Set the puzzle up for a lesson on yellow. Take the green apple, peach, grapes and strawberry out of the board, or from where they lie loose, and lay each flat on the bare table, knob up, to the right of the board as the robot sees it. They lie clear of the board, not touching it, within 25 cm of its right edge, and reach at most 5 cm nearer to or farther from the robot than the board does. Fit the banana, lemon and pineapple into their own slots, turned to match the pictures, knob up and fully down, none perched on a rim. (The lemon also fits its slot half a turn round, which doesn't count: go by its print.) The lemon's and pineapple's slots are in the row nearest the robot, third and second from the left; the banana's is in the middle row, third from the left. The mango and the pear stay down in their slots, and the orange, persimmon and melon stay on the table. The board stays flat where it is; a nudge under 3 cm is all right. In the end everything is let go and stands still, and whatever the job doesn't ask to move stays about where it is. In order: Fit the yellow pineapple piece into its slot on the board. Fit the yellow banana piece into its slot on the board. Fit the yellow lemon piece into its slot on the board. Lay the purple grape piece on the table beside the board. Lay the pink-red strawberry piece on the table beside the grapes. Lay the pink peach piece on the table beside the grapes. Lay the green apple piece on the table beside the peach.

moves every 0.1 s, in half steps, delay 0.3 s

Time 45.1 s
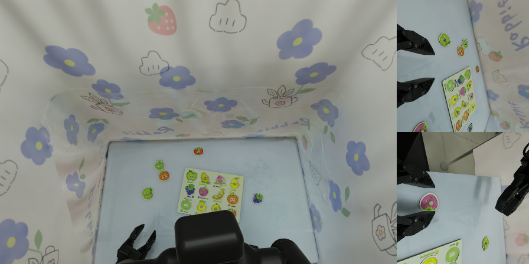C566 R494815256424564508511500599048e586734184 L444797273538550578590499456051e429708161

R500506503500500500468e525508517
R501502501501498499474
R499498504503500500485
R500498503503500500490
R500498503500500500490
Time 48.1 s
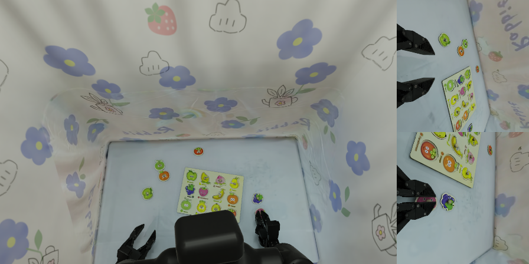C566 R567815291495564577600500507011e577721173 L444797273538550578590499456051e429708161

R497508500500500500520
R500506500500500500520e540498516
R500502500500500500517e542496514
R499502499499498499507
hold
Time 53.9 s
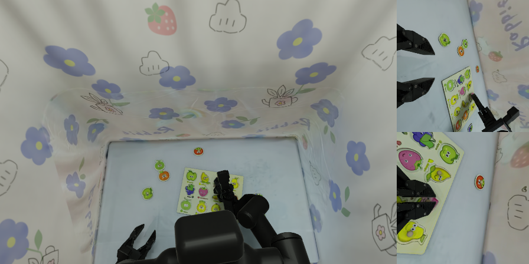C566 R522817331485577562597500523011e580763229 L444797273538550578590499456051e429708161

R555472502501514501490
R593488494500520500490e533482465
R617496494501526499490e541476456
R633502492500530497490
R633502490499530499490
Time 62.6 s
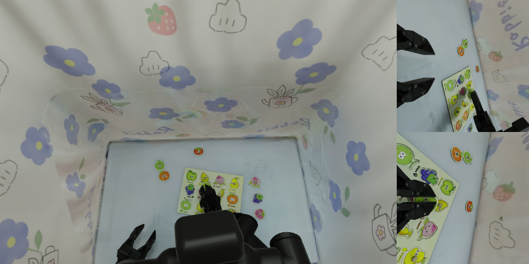C566 R511806320486564576598500519011e581759217 L444797273538550578590499456051e429708161

R639502501500562500490
R639504501500562500490e475498485
R639504501499562501490e479506502
R637500505500562500490
R630498507501560501490
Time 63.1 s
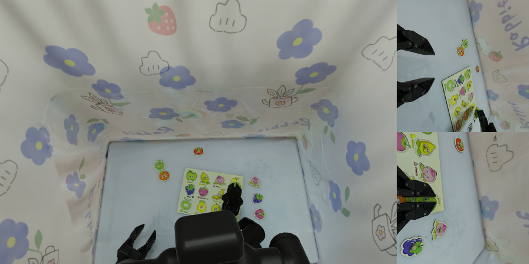C566 R547807320529564571593500463011e573756205 L444797273538550578590499456051e429708161

R622502507501556501490e479520535
R601510506501546499490e500520541
R578516510501534499490
R544530505500520500490
R524538503500510500490e518506522
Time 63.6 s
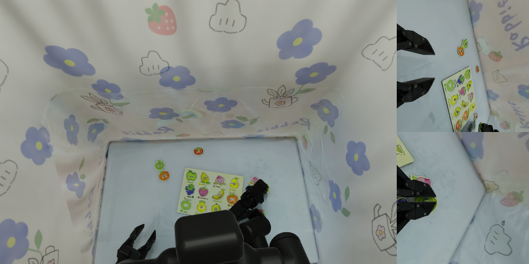C566 R576808320557565550566500425011e567759208 L444797273538550578590499456051e429708161

R507540501e533504520
R503532503
R499522501
R499514501e526500513
R499506504501500501520e532500516
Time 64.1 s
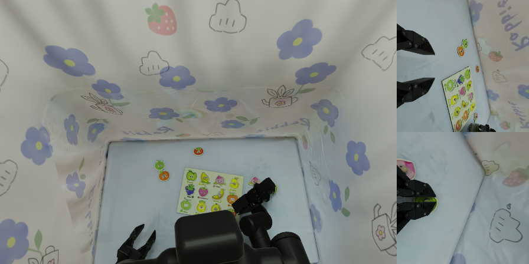C566 R585817321564564542556499417011e570761215 L444797273538550578590499456051e429708161

R500502506501500499520
R499500501500500500517
R497500500500500500507
hold
hold
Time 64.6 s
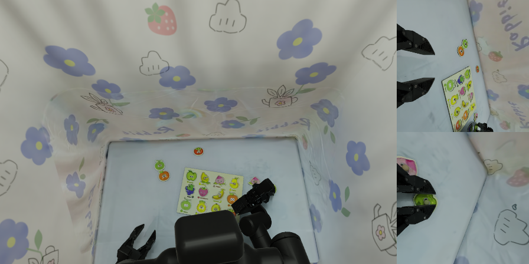C566 R585819321564564542556499417028e574761217 L444797273538550578590499456052e429708161

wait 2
R500494500
R500488500
R506474503501500501512
R513464501500500500512e527494500
R530454500500500500536e537490499
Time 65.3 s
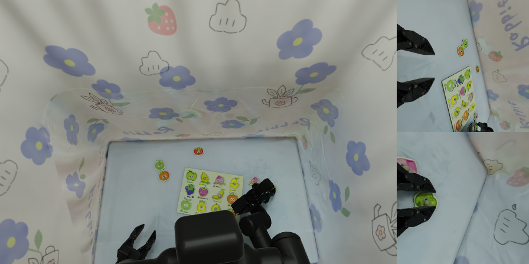C566 R584818321564564542555499417030e574761217 L444797273538550578590499456052e429708161

R538450503500498500531
R547456503501500499540
R547466503501500499531
R534480502500500497528
R524490501500500497517e497498492
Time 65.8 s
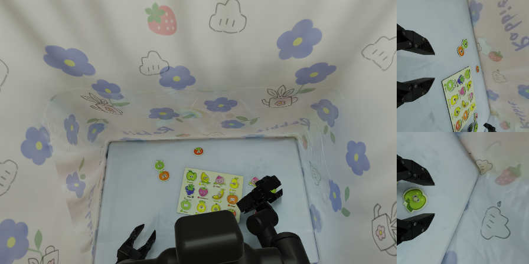C566 R590808321563565542556500417067e580760216 L444797273538550578590499456052e429708161

R510498498500500500509e491500492
R506498497
hold
hold
hold
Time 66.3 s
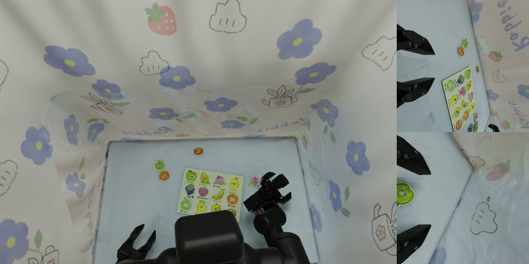C566 R596805322564564543556500417101e583758215 L444797273538550578590499456052e429708161

hold
hold
hold
hold
hold
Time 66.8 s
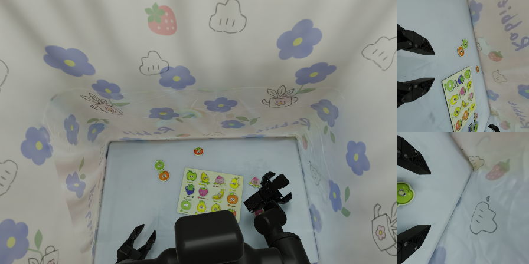C566 R596805322564564543555500417101e583758215 L444797273538550578590499456052e429708161

hold
hold
hold
hold
hold
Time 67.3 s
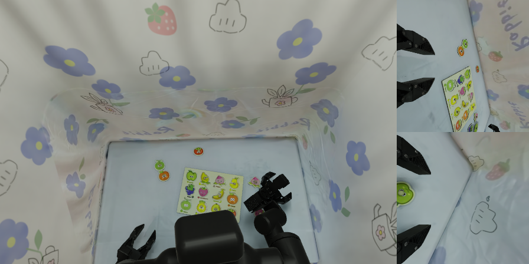C566 R596805322564564543556500417101e583758215 L444797273538550578590499456052e429708161

hold
hold
hold
hold
hold
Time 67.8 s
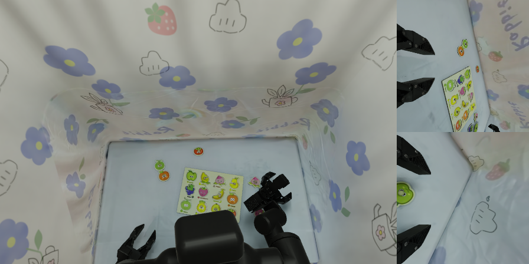C566 R596805322564564543556500417101e583758215 L444797273538550578590499456052e429708161

done
